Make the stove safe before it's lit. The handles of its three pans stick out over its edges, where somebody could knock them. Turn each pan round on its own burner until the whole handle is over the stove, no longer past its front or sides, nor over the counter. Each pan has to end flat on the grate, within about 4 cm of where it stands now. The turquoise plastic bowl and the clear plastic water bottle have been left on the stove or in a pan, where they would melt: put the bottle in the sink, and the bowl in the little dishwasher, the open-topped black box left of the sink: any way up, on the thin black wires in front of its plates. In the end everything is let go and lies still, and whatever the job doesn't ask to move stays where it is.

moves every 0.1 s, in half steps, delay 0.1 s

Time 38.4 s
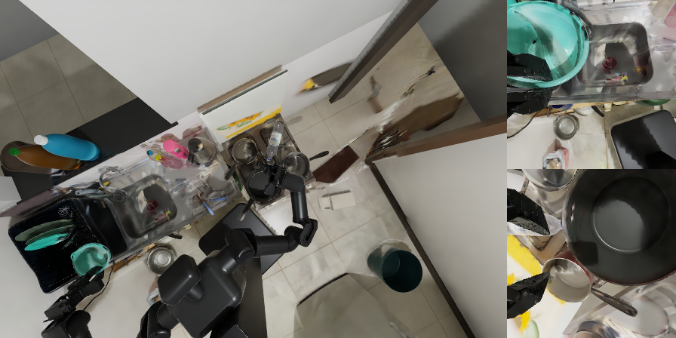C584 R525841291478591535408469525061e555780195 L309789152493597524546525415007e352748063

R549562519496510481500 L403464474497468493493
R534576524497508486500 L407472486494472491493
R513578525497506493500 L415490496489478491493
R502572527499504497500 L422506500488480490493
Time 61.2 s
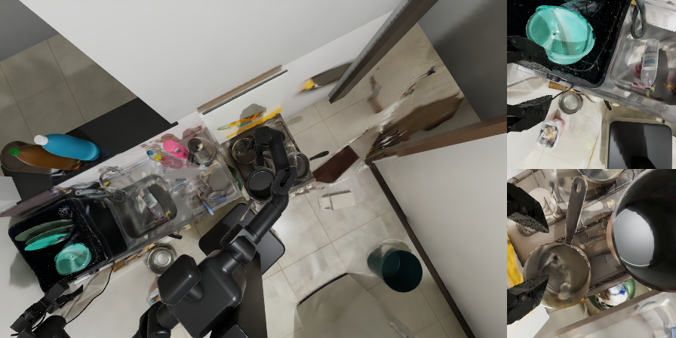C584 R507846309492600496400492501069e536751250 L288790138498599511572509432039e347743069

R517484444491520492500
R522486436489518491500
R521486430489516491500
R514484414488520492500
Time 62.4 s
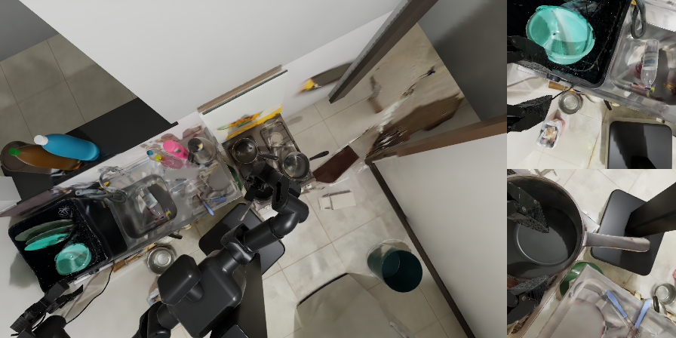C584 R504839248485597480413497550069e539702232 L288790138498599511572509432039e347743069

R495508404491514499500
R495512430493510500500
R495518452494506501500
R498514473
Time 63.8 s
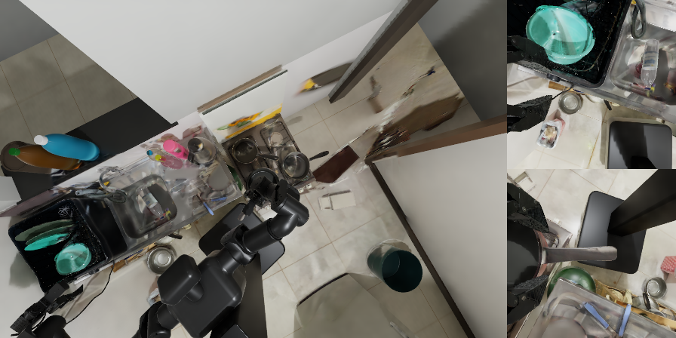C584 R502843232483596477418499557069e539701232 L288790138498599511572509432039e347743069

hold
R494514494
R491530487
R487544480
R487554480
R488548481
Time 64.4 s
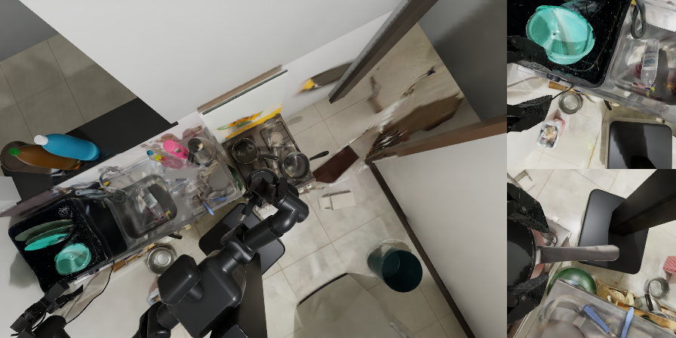C584 R501851230483596478418499557069e540706235 L288790138498599511572509432039e347743069

R492538486
R496528491
R497522493
R499512497
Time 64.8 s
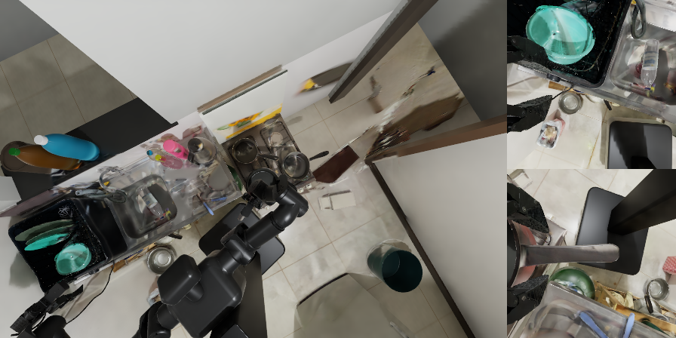C584 R499856228483596477418499557069e542713238 L288790138498599511572509432039e347743069

R501506498
hold
hold
R502502501500502500460
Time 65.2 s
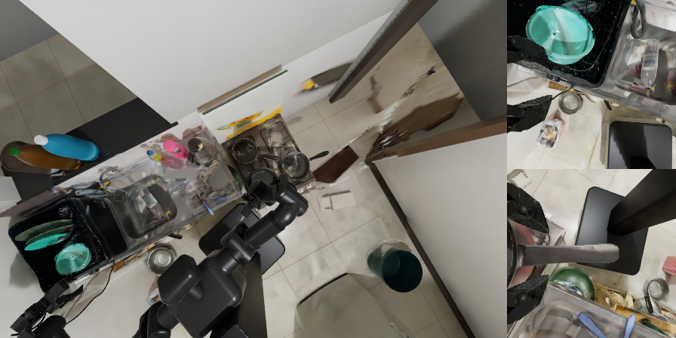C584 R499857228483596477418499557069e542714239 L288790138498599511572509432039e347743069

R502502501500502500460
R500502500500500500460
R500502500500500500460
R502500501500500500464
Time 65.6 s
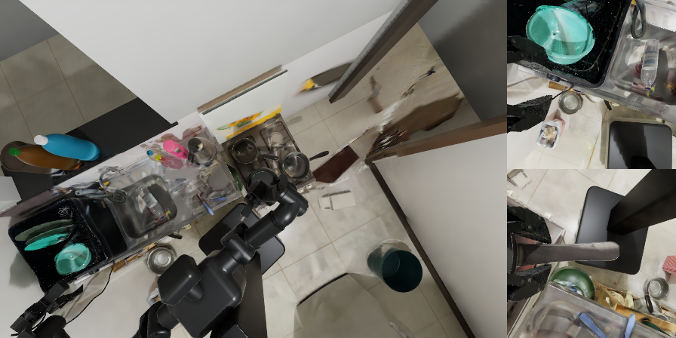C584 R499857228483596477418499557036e542714239 L288790138498599511572509432039e347743069

R500500500500500500464
R502500501500500500464
R493500507500508500490
R487500513500516500490
R473498523499528502490
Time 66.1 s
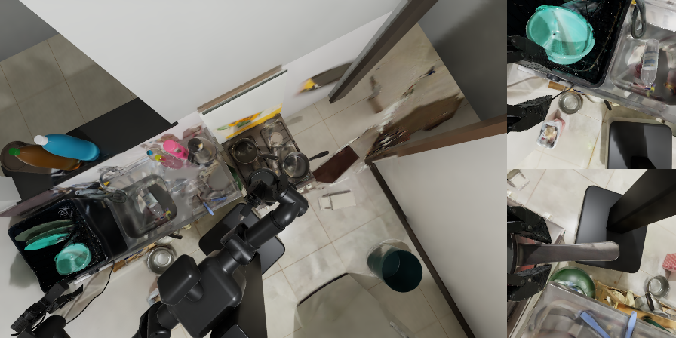C584 R498857229482596477421500562036e542715239 L288790138498599511572509432039e347743069

R462496533501536503490
R457496546503542502490
R454496554503548502490
R454496561504550505490
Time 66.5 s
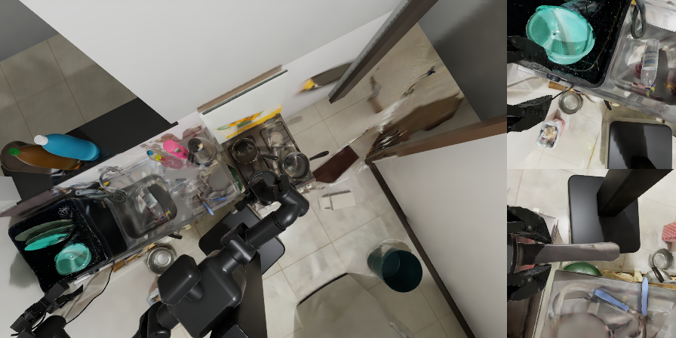C584 R492857237476596484446500584036e544717238 L288790138498599511572509432039e347743069

R458494563504550505490
R466494568504550505490
R471494572504548505490
R479494574503550502490
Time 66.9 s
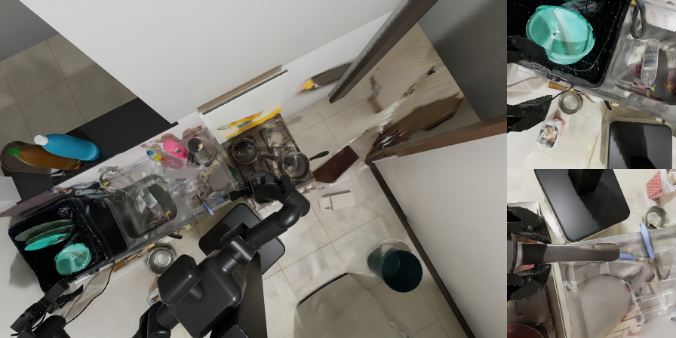C584 R486857249470595495481499598036e546720237 L288790138498599511572509432039e347743069

R483494575503550502490
R490494575505550503490
R497494576505550503490
R508494574503550502490
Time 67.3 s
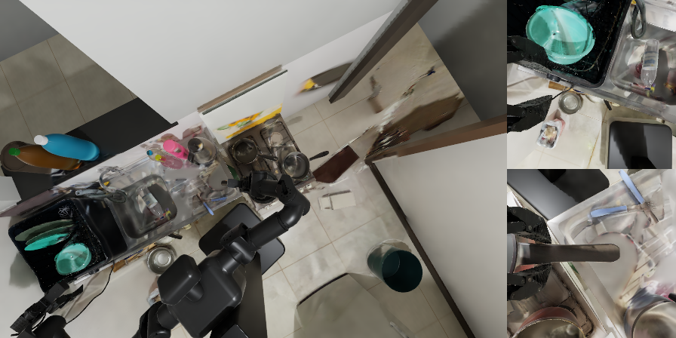C584 R485856262470595508519498598035e547722237 L288790138498599511572509432039e347743069

R513494572503550502490
R523494569503550502490
R526494567503550502490
R534494562504552500490
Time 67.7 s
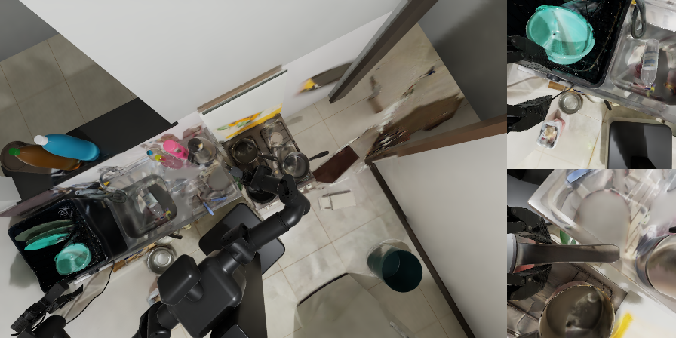C584 R489856275474595519554498584035e547724237 L288790138498599511572509432039e347743069

R538494560504552500490
R540494552503548502490
R545496548504546500490
R543498537503538499490
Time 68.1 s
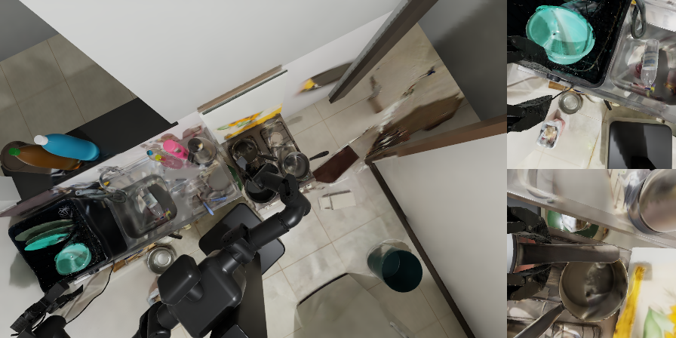C584 R497856284482594528581498559035e548724236 L288790138498599511572509432039e347743069

R537498528502532501490
R534500521501524498490
R529500514501518498490
R523500512501514498490
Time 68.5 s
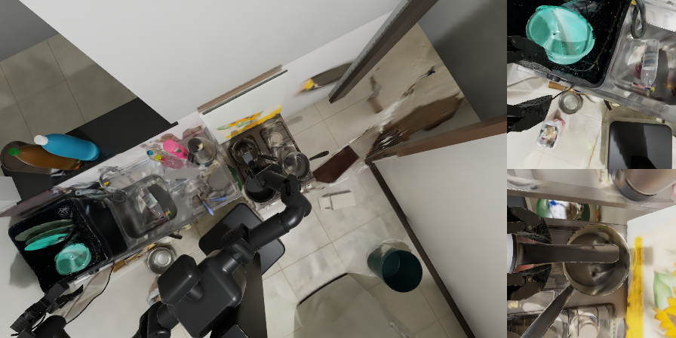C584 R502855288486594531590499544035e549724236 L288790138498599511572509432039e347743069

R522502510501510498490
R516502505501506498490
R512502503
R512500503
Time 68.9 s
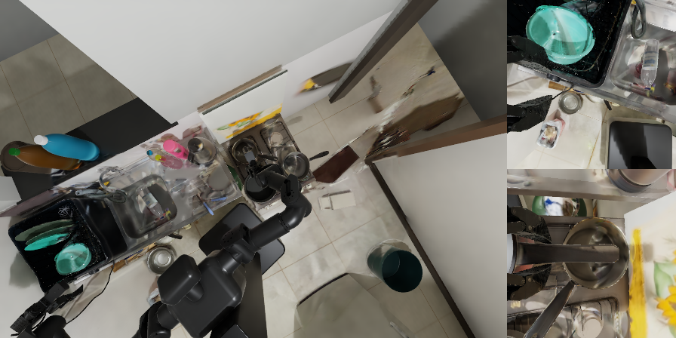C584 R503855289486594532592500540035e549724236 L288790138498599511572509432039e347743069

R511500502
R511502502
R511502502
R511500502
R511500502
R511500502500500496526
R509500501500500496526
R507498500501500498522
R498496499501500503510
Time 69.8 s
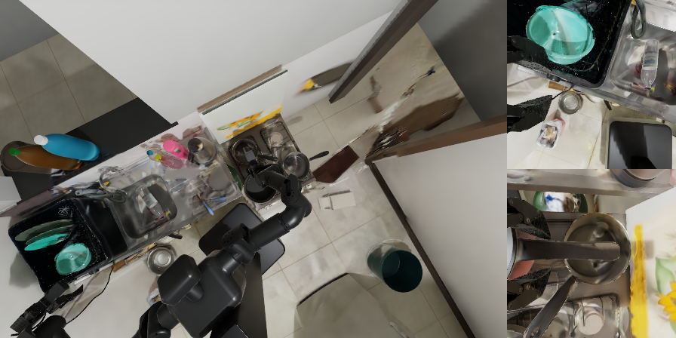C584 R505856290489594532592497539057e549723235 L288790138498599511572509432039e347743069

R498480492
R500464488
R505454492501496498500
R511450498502494497500
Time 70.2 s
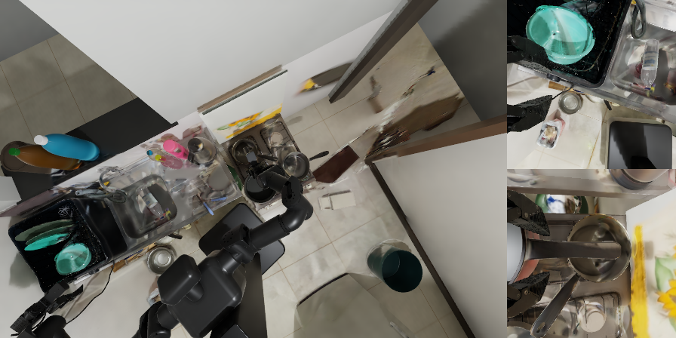C584 R507850287489594532592497540059e549719233 L288790138498599511572509432039e347743069

R532464509502484494500
R553476522500474488500
R578490533501468484500
R587496541499464483500
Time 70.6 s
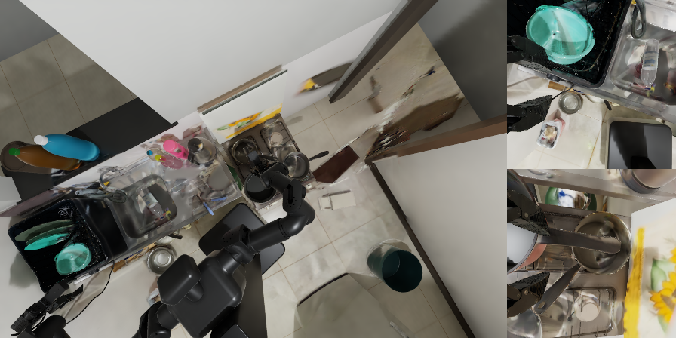C584 R516846290490595530582491556059e549714230 L288790138498599511572509432039e347743069

R603504539497460479500
R606508542498454477500
R613518531497452475500
R616524522495452471500
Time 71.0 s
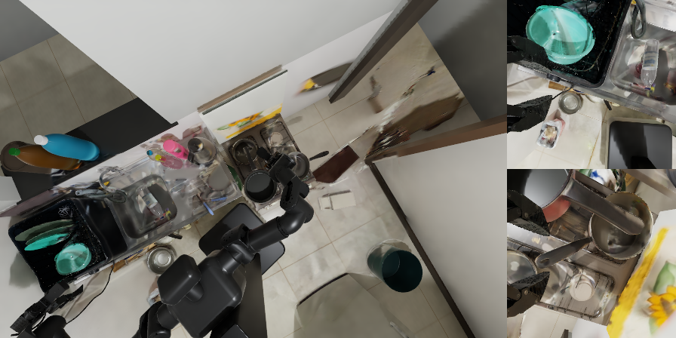C584 R538847299496596526556481580059e547714233 L288790138498599511572509432039e347743069

R617528510494454468500
R611530504493454467500
R610534492489456465500
R606534489489456465500
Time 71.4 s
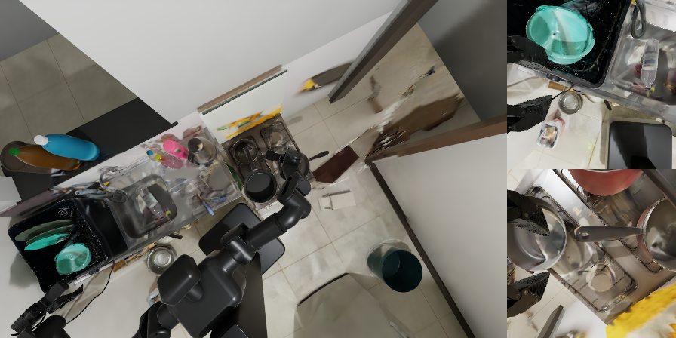C584 R562852301512597523519475595059e545718237 L288790138498599511572509432039e347743069

R603536483488458464500
R604538478486458463500
R597542479484460466500
R594542479483464468500
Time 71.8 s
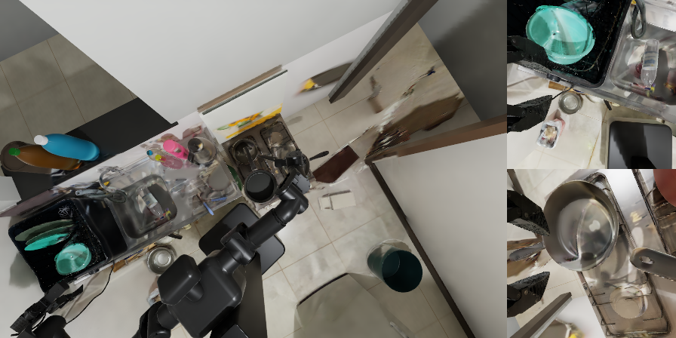C584 R584858298531593521482484597059e544726241 L288790138498599511572509432039e347743069

R577540483484472473500
R565540484486478477500
R545536493491484485500
R528534497493492493500
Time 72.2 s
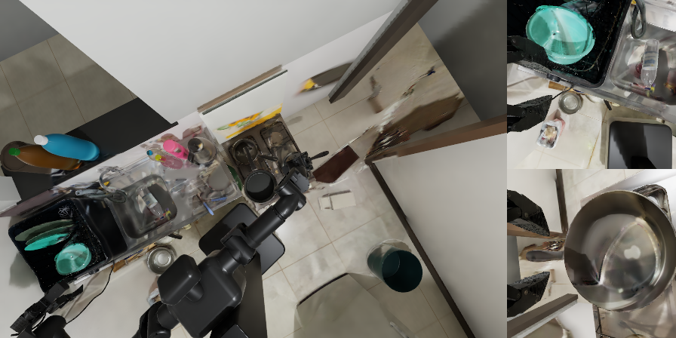C584 R599865296544588519464498593059e545735243 L288790138498599511572509432039e347743069

R511520502
R499510502
R493504503
R493504503
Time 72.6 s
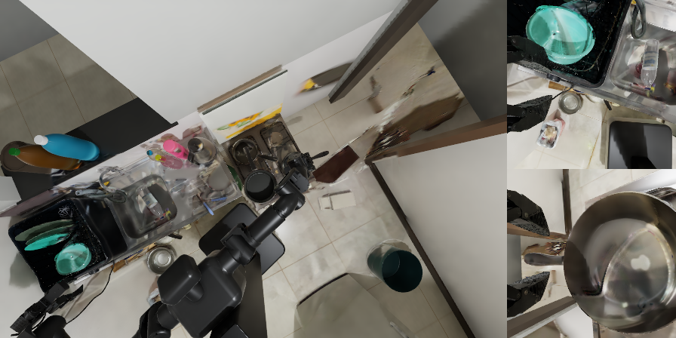C584 R602867296545588518463500593059e545739243 L288790138498599511572509432039e347743069

R493504503
R493504500
R494502501
hold
hold
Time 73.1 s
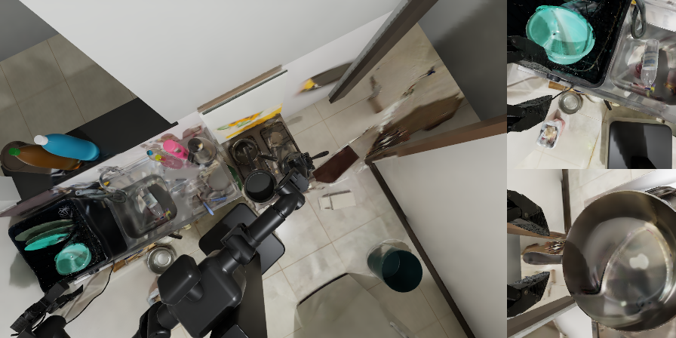C584 R601868296544588518462500593059e545740243 L288790138498599511572509432039e347743069

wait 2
R498508511502496497500
R496516521504494493500
R507536519
R520550517
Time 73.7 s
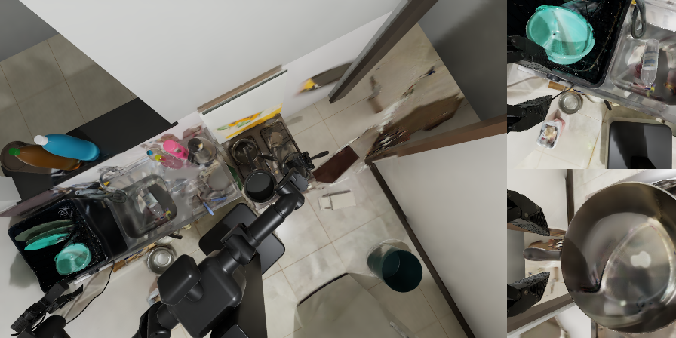C584 R601871299546586521460500592059e545745243 L288790138498599511572509432039e347743069

R526550512
R520546510
R515534510
R512526508
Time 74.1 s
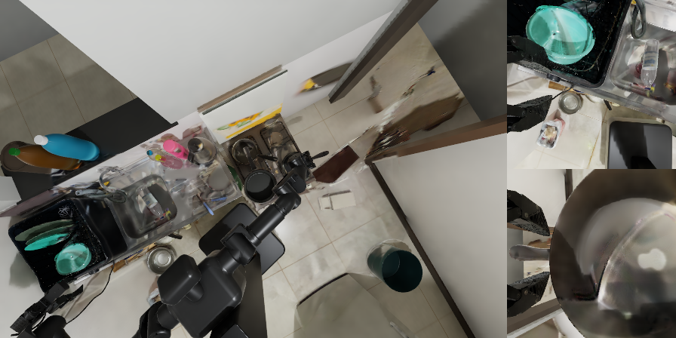C584 R606880301546586520460500592059e544756242 L288790138498599511572509432039e347743069

R506512506
R501504503
R500498504
R501498503
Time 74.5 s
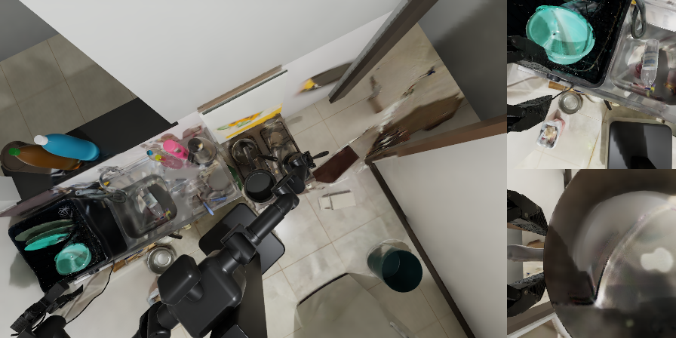C584 R606882301546586521460500592059e543760241 L288790138498599511572509432039e347743069

R501498503
R501498503
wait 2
R501498503502500501460
R501498503502500501460
R503498499500500500460
R501500498500500500466
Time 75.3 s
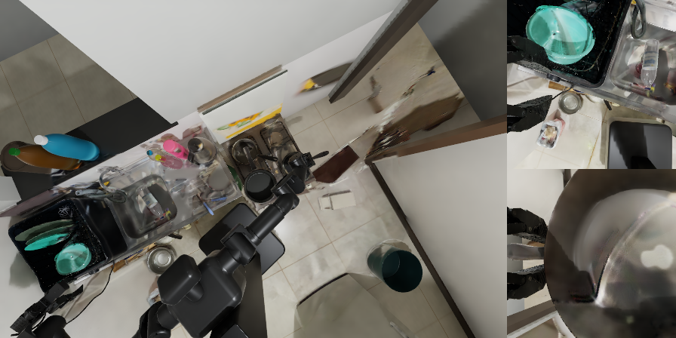C584 R606882302546586521460499592023e543760241 L288790138498599511572509432039e347743069

R501500498500500500478
R501500498500500500478
R501500498500500500478
R496498510500492500490
R492496521500484500490
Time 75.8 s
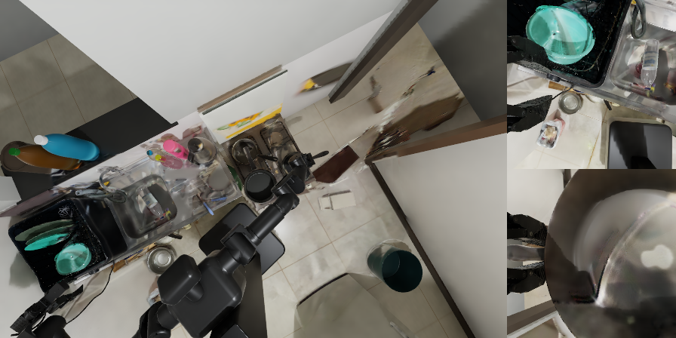C584 R606882302545586522458499591023e543760241 L288790138498599511572509432039e347743069

R484494533500472500490
R478492543500462500490
R470492547500454500490
R465494551501450498490
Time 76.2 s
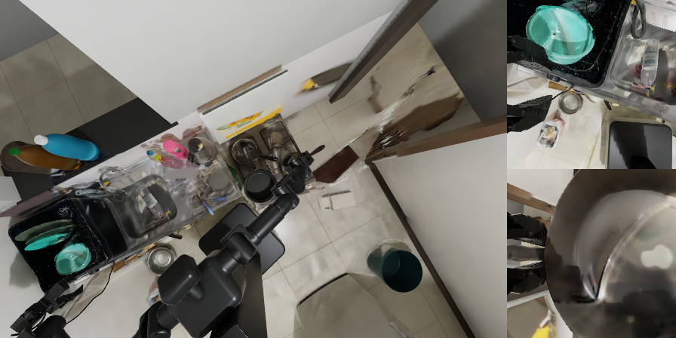C584 R601881310537587533435499576023e543760241 L288790138498599511572509432039e347743069

R457496546501450498490
R450498542502448501490
R445498534502448501490
R447498531501448498490
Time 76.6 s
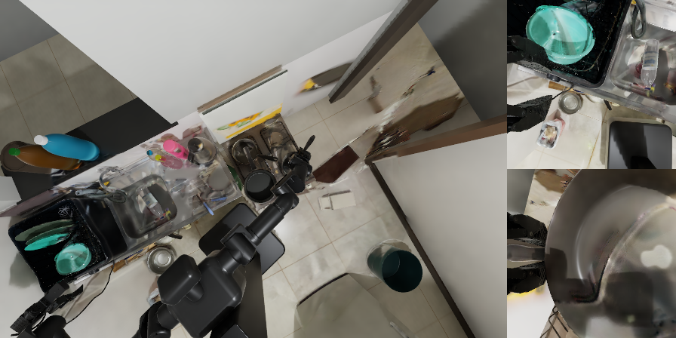C584 R591881318522586546411499545023e543760242 L288790138498599511572509432039e347743069

R443498523500448500490
R440498519500450500490
R438498512501448498490
R435496509503448499490
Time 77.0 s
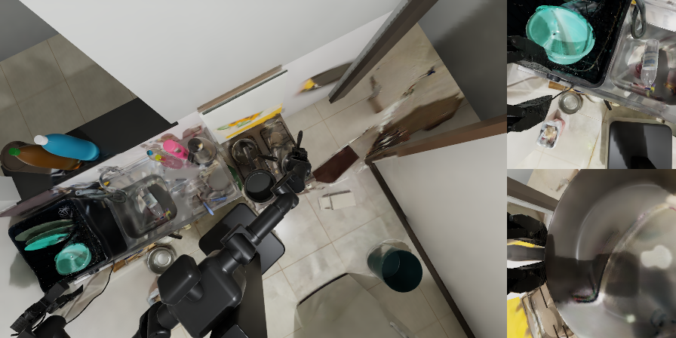C584 R578881322503586551400500506023e543760242 L288790138498599511572509432039e347743069

R442498498500450500490
R445498493500452500490
R455500493500460500490
R463502491500466500490
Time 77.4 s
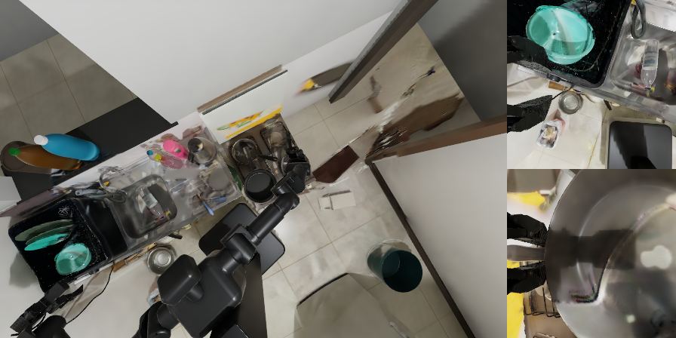C584 R566880321485586548404500471023e543759242 L288790138498599511572509432039e347743069

R474502493501476498490
R480502494501482498490
R484502495500486500490
R490502496500490500490
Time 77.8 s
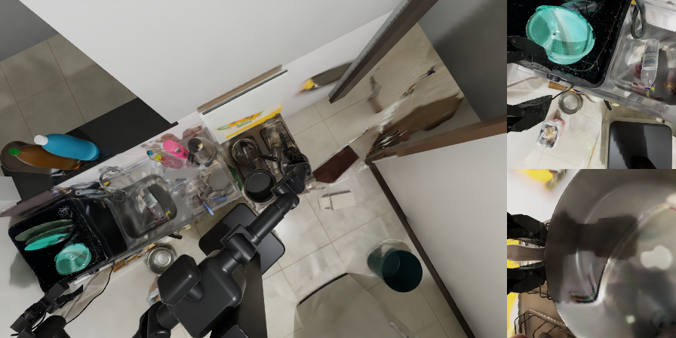C584 R561881319479586546410500457023e543760241 L288790138498599511572509432039e347743069

R496502500
hold
hold
hold
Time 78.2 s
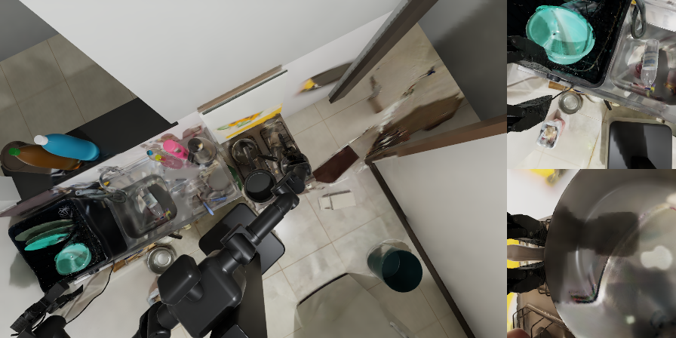C584 R561881319478586545410500456023e543760241 L288790138498599511572509432039e347743069

R499498502502500501538
R500498500502500501538
R499498497500500500533
R500498496500500500516
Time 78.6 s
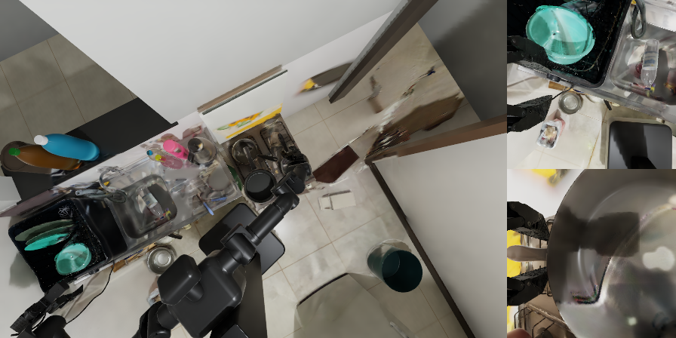C584 R561881319478586546411500455055e544759241 L288790138498599511572509432039e347743069

R505486492500500500505
R510474485
R516452475
R520438465
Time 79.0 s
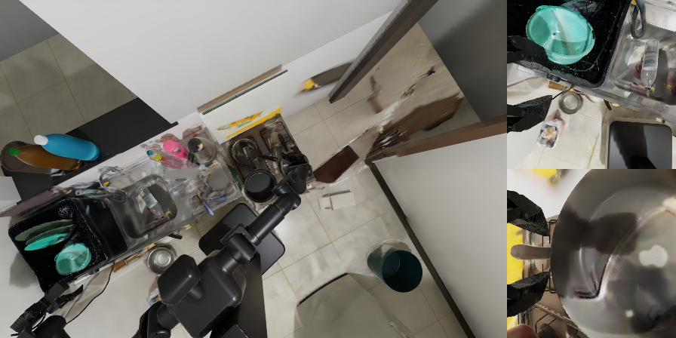C584 R561876316477586546411500455059e545753241 L288790138498599511572509432039e347743069

R526432462
R526432462
R521442466
R515454472
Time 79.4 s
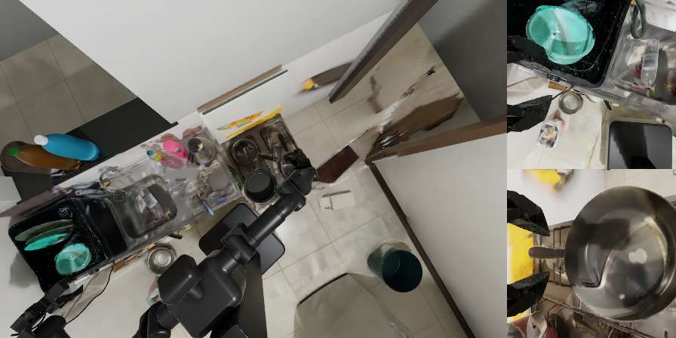C584 R565863309477586546411500455059e546739242 L288790138498599511572509432039e347743069

R508476484
R504492493
hold
hold
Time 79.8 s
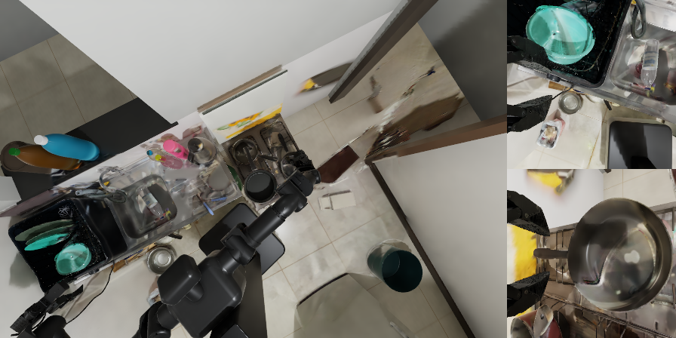C584 R567860308478586546411501455059e546734241 L288790138498599511572509432039e347743069

hold
hold
hold
hold
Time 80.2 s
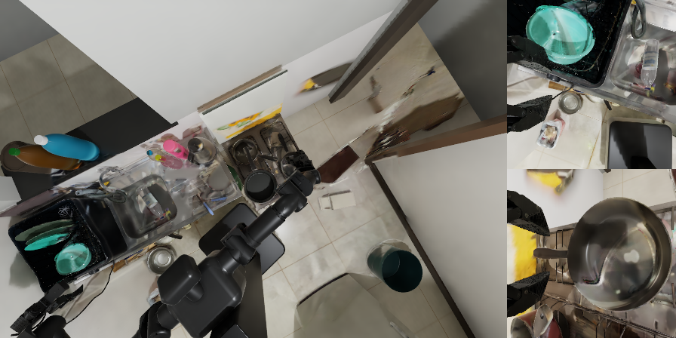C584 R567860307478586546411500455059e546734241 L288790138498599511572509432039e347743069

hold
hold
hold
hold
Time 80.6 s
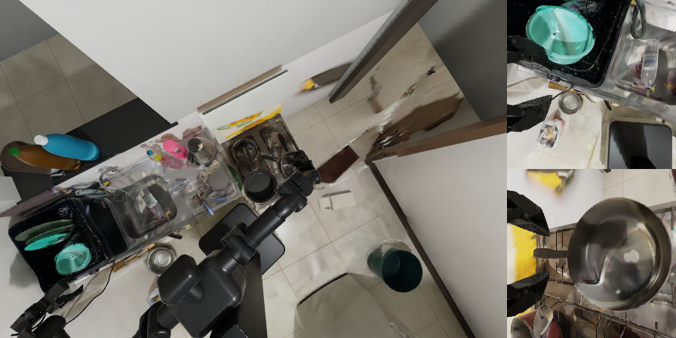C584 R567860307478586546411500455059e546734241 L288790138498599511572509432039e347743069

hold
hold
hold
hold
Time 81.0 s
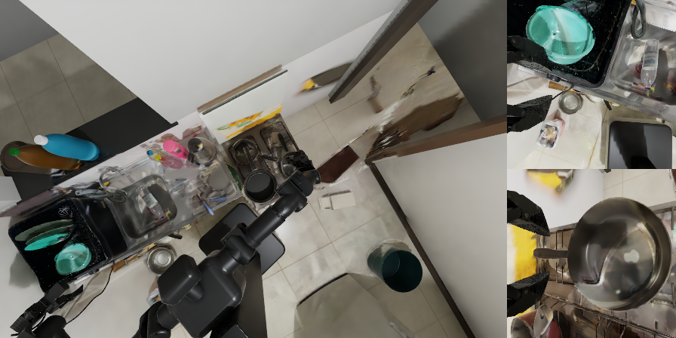C584 R567860307478586546411500455059e546734241 L288790138498599511572509432039e347743069

done
